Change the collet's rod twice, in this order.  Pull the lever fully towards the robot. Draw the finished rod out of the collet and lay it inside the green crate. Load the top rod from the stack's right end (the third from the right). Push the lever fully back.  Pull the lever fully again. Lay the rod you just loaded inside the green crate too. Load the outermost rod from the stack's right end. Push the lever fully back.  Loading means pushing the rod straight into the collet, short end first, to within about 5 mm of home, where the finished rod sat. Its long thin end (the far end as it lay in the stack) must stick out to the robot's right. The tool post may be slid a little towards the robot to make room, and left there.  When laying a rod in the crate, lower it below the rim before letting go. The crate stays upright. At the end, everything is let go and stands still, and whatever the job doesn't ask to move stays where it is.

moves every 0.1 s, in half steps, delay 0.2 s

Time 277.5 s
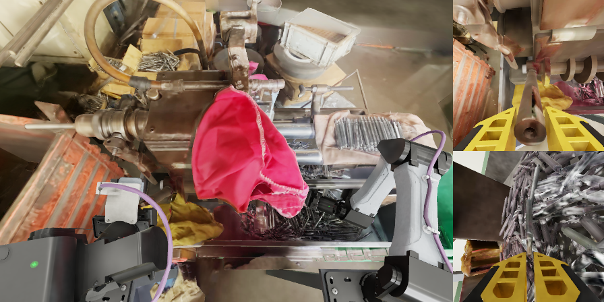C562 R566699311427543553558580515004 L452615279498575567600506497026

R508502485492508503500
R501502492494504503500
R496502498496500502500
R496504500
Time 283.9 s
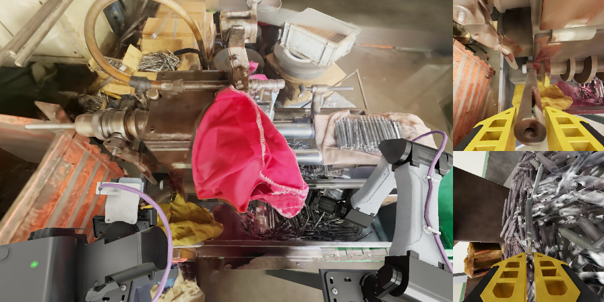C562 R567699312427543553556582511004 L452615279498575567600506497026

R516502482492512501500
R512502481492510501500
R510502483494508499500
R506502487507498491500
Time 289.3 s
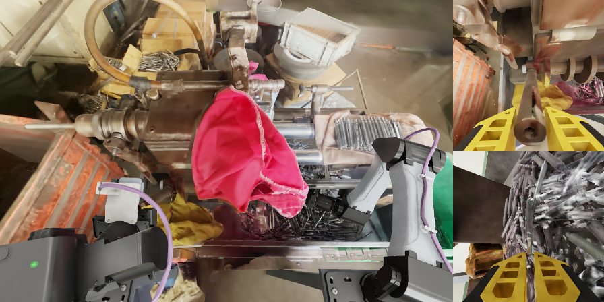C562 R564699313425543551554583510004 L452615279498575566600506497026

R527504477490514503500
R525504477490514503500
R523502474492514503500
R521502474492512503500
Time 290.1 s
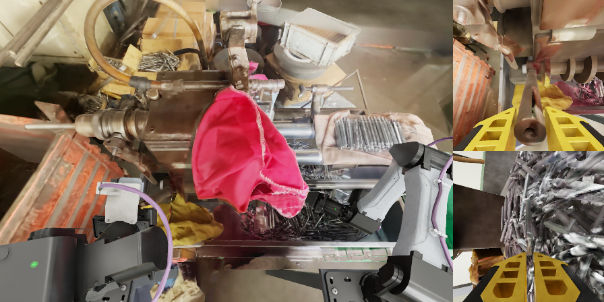C562 R571699310432544558554584499004 L452615279498575566600506497026

R501502490523486478500
R499502494525484479500
R498502498522484480500
R498502500522484480500
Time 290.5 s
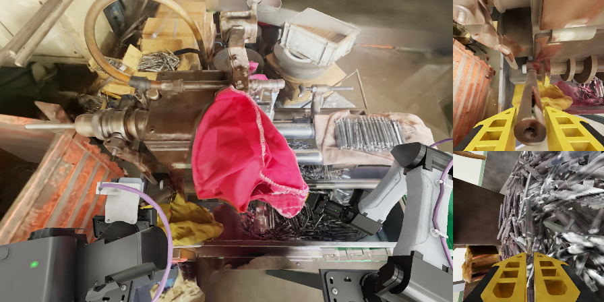C562 R572699309432544559560580509004 L452615279498575566600506497026

R495504509520484484500
R486504519517482488500
R479504524515482490500
R478504520511484493500
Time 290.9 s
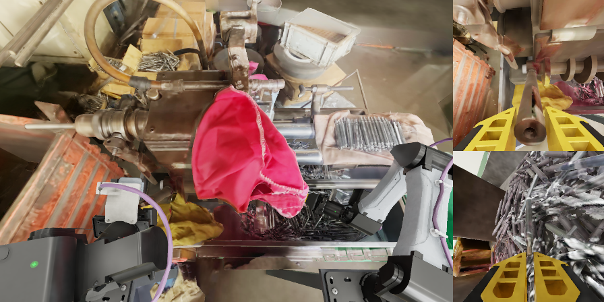C562 R571699310431544558565573521004 L452615279498575566600506497026

R487504513507490495500
R490504513506492497500
R493502511506492497500
R489502511506490497500
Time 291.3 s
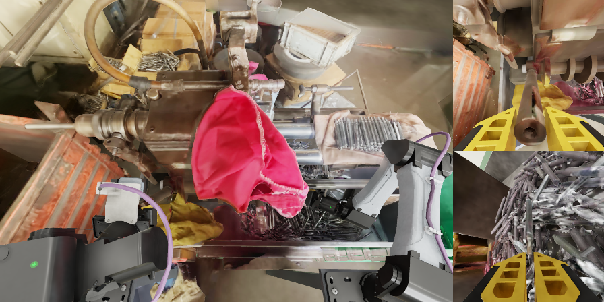C562 R568700313429543555565571528004 L452615279498575566600506497026

R489502509506492497500
R491502507504492498500
R493502505504494498500
R498502502498500502500
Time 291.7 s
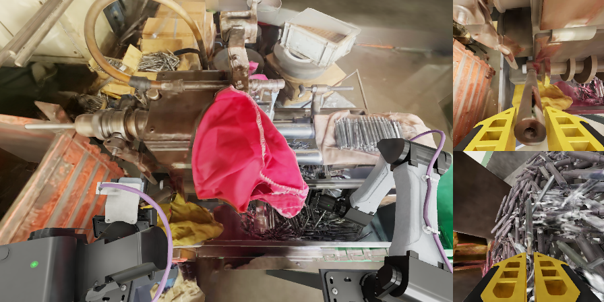C562 R566700314427543553564570532004 L452615279498575566600506497026

R499502494489504507500
R500502496489504507500
R500502498493504505500
R500502498494502503500
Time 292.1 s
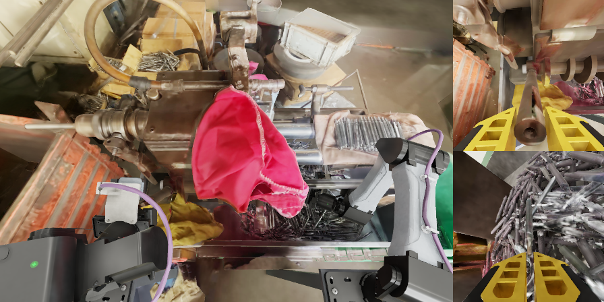C562 R566700315427543553564571531004 L452615279498575566600506497026

hold
hold
R494502501500498502500
R488502503500494500500
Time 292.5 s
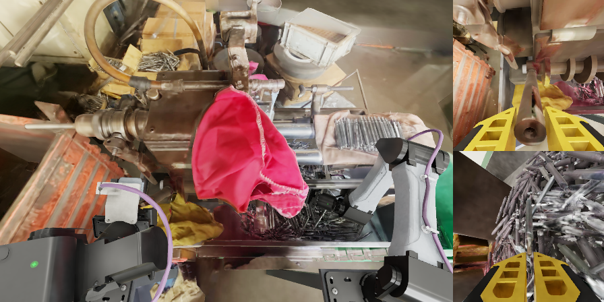C562 R566700315427543553563571530004 L452615279498575566600506497026

R486502502493498505500
R486500500487502511500
R494500497476510515500
R498500496470514519500
R500500498470516521500
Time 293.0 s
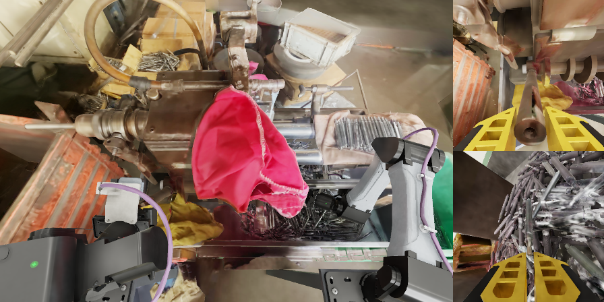C562 R563700314425543551561575526004 L452615279498575566600506497026

R502500500472516519500
R505500494476514515500
R508500487481512512500
R512500485487510509500
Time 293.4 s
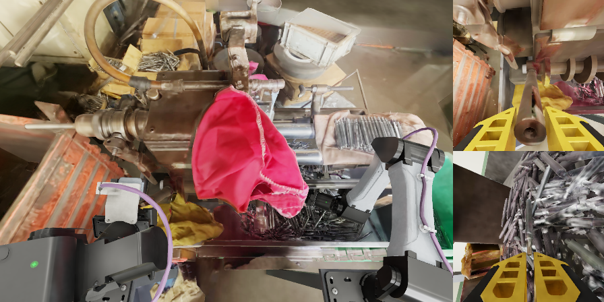C562 R563700314425543550555582512004 L452615279498575566600506497026

R510500483489510507500
R516500480489510505500
R519502478489512505500
R521502476489512505500
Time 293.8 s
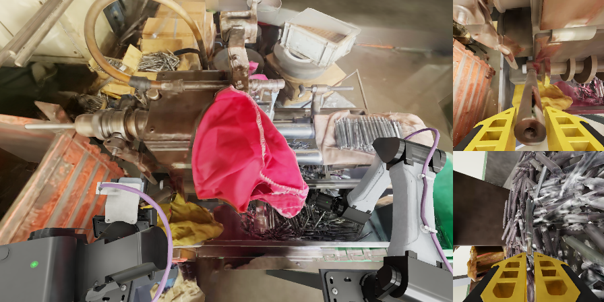C562 R564699314425542551553584508004 L452615279498575566600506497026

R523502474490514503500
R523504474490514503500
R519502474490512503500
R519502478492512503500
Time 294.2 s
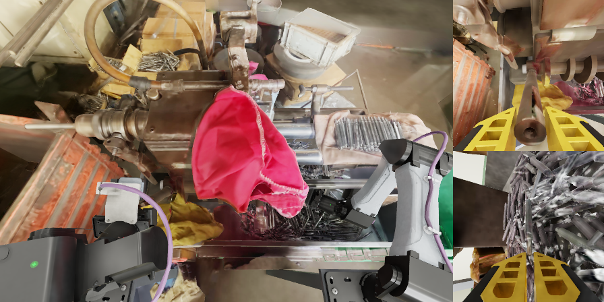C562 R567699312428543554553585502004 L452615279498575566600506497026

R517502478492510503500
R512502479494508503500
R510502481494508503500
R506500481494506503500
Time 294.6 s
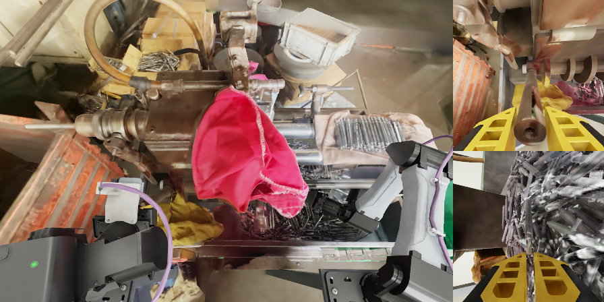C562 R570699310431544557552585498004 L452615279498575566600506497026

R504502480494504503500
R502502484494504501500
R499502492498500500500
R496502498
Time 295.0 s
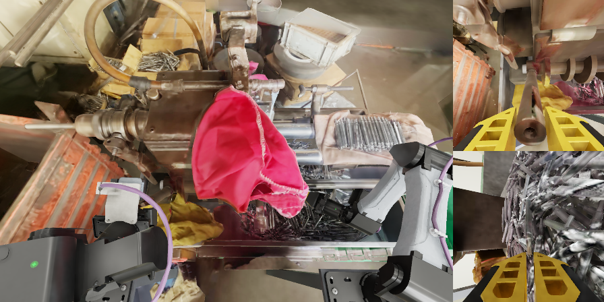C562 R571699310432544558552586496004 L452615279498575566600506497026

R496502500500498500500
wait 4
R500502500511492491500
R500502500522484480500
R500502498533480474500
R498502496538476468500
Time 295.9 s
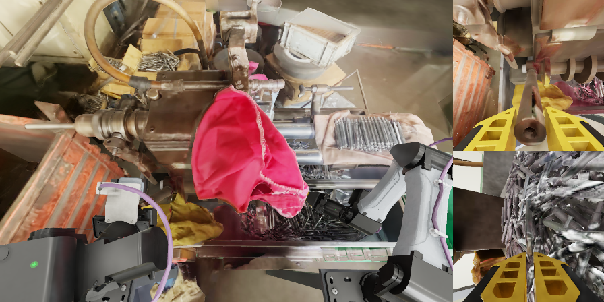C562 R571699310432544558553585499004 L452615279498575566600506497026

R491502505538474470500
R485502512535472472500
R478504516526474481500
R476502513520478486500
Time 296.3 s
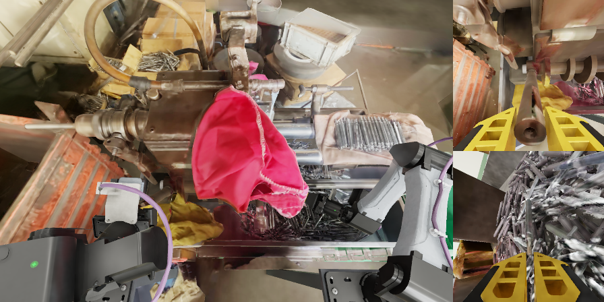C562 R571699310431544558564574521004 L452615279498575566600506497026

R479502512513484491500
R479502510509486495500
R485502506506490497500
R487502507504492498500
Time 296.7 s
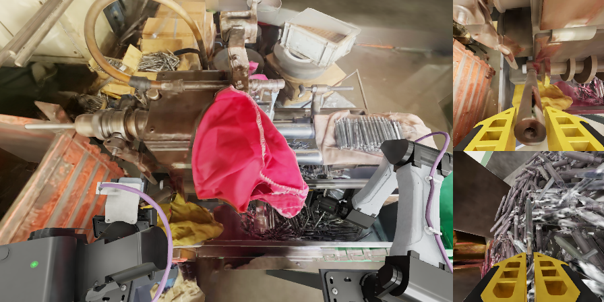C562 R567700313428543554565568533004 L452615279498575566600506497026

R487502505504492498500
R485502506504492498500
R488502503502494498500
R490502499
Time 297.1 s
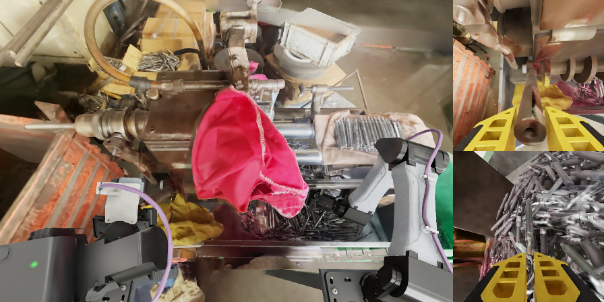C562 R565700314426543552565567537004 L452615279498575566600506497026

R494502499502496500500
R498502498496500504500
R500500496489506507500
R499500492487506509500
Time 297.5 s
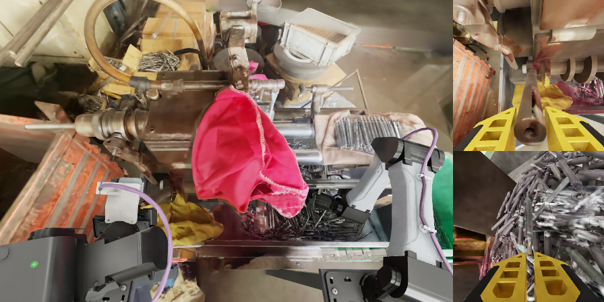C562 R563700314425542551564566539004 L452615279498575566600506497026

R499502494489504507500
R500500496494502503500
hold
R500502496
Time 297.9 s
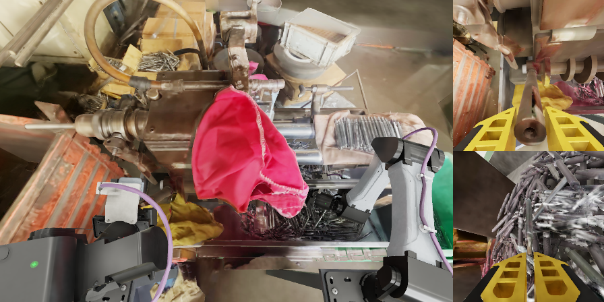C562 R563700315425542551563569536004 L452615279498575566600506497026

hold
hold
R500502496
hold
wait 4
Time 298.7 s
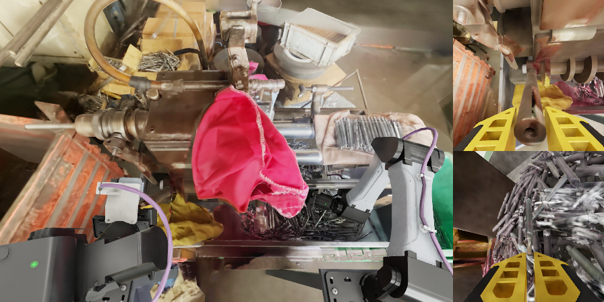C562 R563700314425543550563570534004 L452615279498575566600506497026

hold
hold
R500498500489506507500
R500498500478512516500
R500498500470516521500
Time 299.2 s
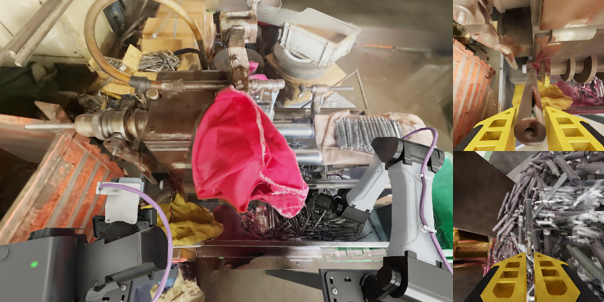C562 R563700314425543550563570534004 L452615279498575566600506497026

R500498500465520524500
R500498500467518523500
R500498502470516521500
R503498494478514516500
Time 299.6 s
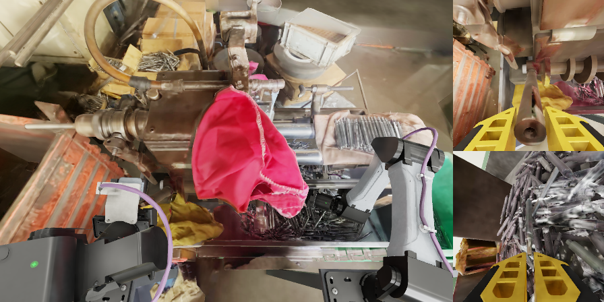C562 R563700314425543550557581516004 L452615279498575566600506497026

R505498489483512510500
R510500487487510507500
R514500483492510503500
R518502480492510501500
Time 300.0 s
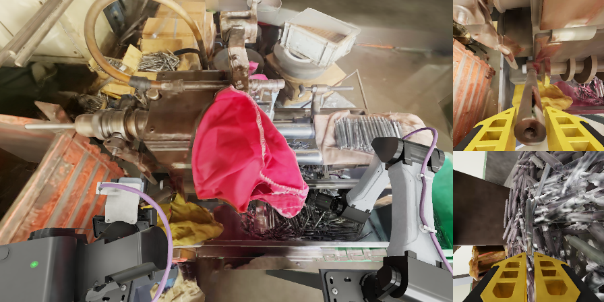C562 R563699314424542550552585507004 L452615279498575566600506497026

R521502478492512501500
R521502476492512499500
R521504474492512499500
R521502474494512497500
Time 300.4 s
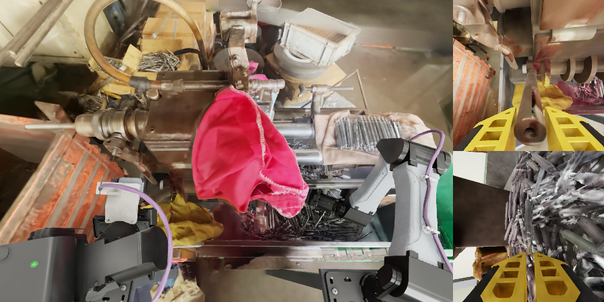C562 R566699313426542552551586503004 L452615279498575566600506497026

R521502476496512498500
R515500477498508498500
R512500483500506496500
R506500487513496487500
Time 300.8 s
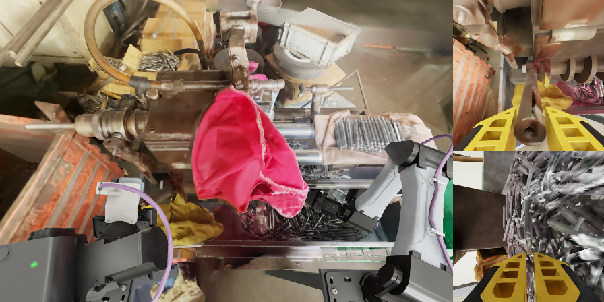C562 R569699310429543556550586496004 L452615279498575566600506497026

R501500488527486477500
R499500490536480470500
R497500490540476466500
R488502503535476472500
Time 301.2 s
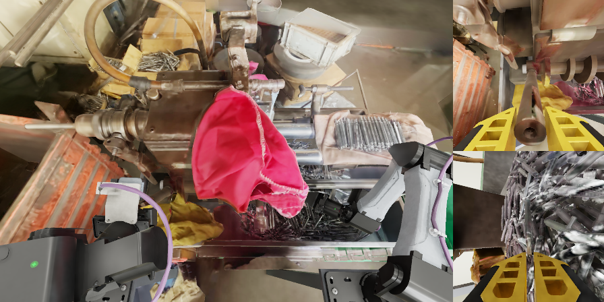C562 R571699310431544557556583504004 L452615279498575566600506497026

R480502514529476477500
R482502518522480484500
R479502522517482488500
R482502518515486492500
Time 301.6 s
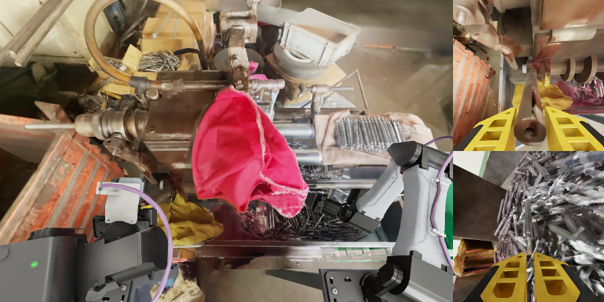C562 R569700310430544556562576518004 L452615279498575566600506497026

R485502512511488493500
R485500510511490493500
R483500508509490493500
R483500508509490495500
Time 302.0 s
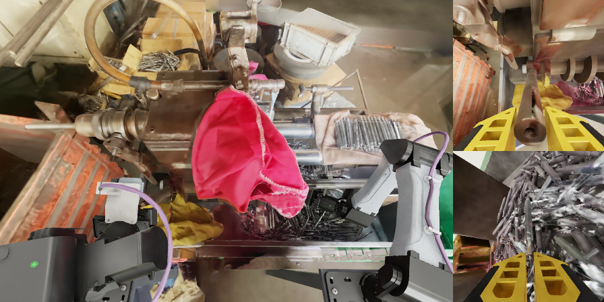C562 R567700313427543554563573527004 L452615279498575566600506497026

R487500511511490495500
R491500509509492495500
R491500507509494495500
R492500501502496498500
